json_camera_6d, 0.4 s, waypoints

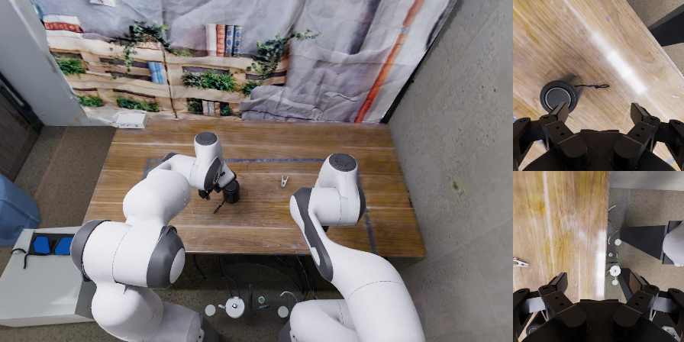R 209 155 1025, -2 55 84, 1 84 -55, 85. L -161 80 1209, -1 56 83, -70 59 -40, 85. Camera 1239, 1 -55 -84
{"right": {"position": [0.209, 0.155, 1.025], "rotation": [1.000, 0.007, 0.021, 0.006, 0.838, -0.546], "gripper": 0.085}, "left": {"position": [-0.161, 0.080, 1.209], "rotation": [0.715, 0.587, -0.381, -0.699, 0.590, -0.405], "gripper": 0.085}}

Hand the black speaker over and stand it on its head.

{"right": {"position": [0.209, 0.155, 1.025], "rotation": [1.000, 0.007, 0.021, 0.006, 0.838, -0.546], "gripper": 0.085}, "left": {"position": [-0.113, 0.050, 1.295], "rotation": [0.348, 0.787, -0.509, -0.937, 0.281, -0.207], "gripper": 0.085}}
